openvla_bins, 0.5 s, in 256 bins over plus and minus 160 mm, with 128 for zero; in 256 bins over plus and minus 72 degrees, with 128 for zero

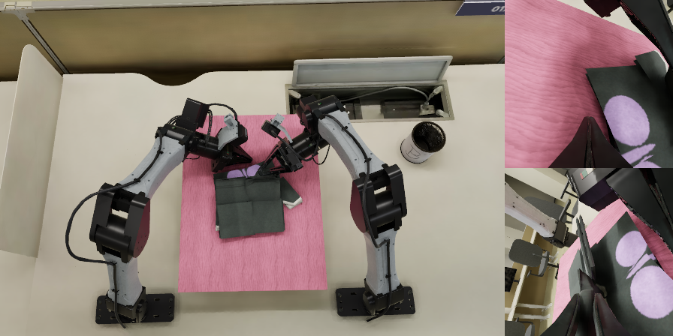R 28 4 995, -85 51 13, -1 -25 97, 11. L -14 -24 1059, 87 26 42, 7 78 -63, 0. Camera 1126, 0 -31 -95

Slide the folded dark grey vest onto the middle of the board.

128 127 127 128 128 128 104 128 128 128 128 128 128 0
